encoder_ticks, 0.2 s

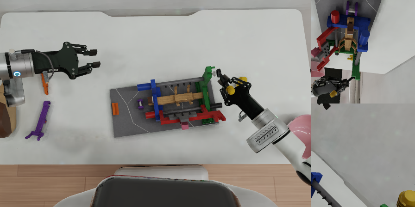R joints 5 85 -154 -62 38 -56 -22, 361 -192 179, 79 60 -14, 58 -64 50, 15. L joints -27 -67 120 60 32 69 -262, 388 169 298, 24 -87 -43, 96 28 -2, 28. Camera 145 3 861, 22 1 -98, -2 -100 -2
2101,3011,294,1337,2484,1412,1798,15,1737,1281,3417,2731,2411,2828,-934,28

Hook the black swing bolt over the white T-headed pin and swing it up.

2099,3016,294,1331,2485,1417,1794,10,1737,1281,3417,2731,2411,2828,-934,27
